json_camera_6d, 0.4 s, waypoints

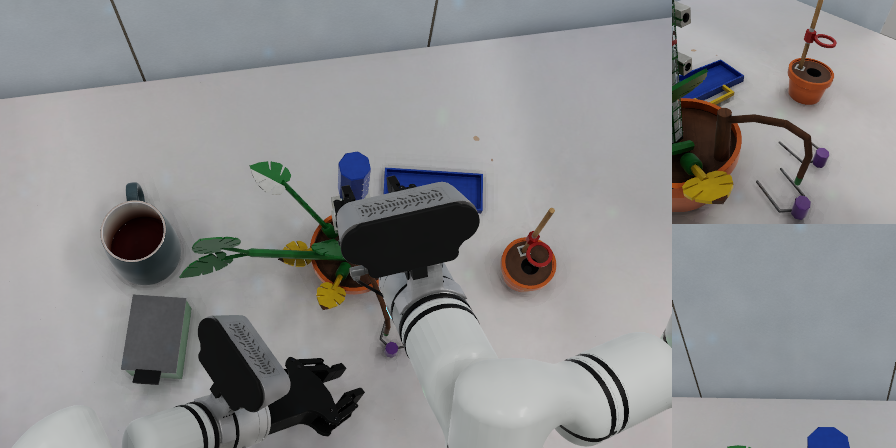R 34 -29 814, -20 -51 83, 97 -21 11, 38. L 8 177 946, 67 -8 74, 58 68 -45, 29. Camera 1030, 0 -35 -94
{"right": {"position": [0.034, -0.029, 0.814], "rotation": [-0.118, -0.833, -0.540, 0.972, -0.207, 0.107], "gripper": 0.038}, "left": {"position": [0.008, 0.177, 0.946], "rotation": [0.467, -0.732, -0.496, 0.582, 0.677, -0.451], "gripper": 0.029}}

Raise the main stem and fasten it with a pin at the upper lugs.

{"right": {"position": [0.076, -0.052, 0.822], "rotation": [-0.204, -0.816, -0.541, 0.931, -0.333, 0.152], "gripper": 0.027}, "left": {"position": [0.067, 0.163, 0.954], "rotation": [0.586, -0.709, -0.392, 0.574, 0.705, -0.417], "gripper": 0.029}}
